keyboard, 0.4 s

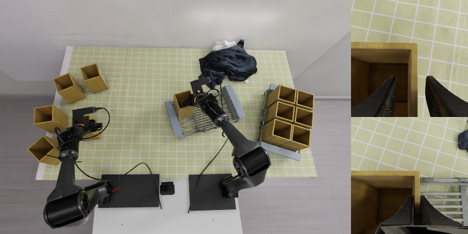R 116 836 411, -16 84 52, 95 0 30, 6. L -367 861 278, -8 87 49, 99 0 17, 29. Camera 982, 4 94 35, 100 -4 0

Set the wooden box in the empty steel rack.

R> a1 r2 w1 x6 L> x3
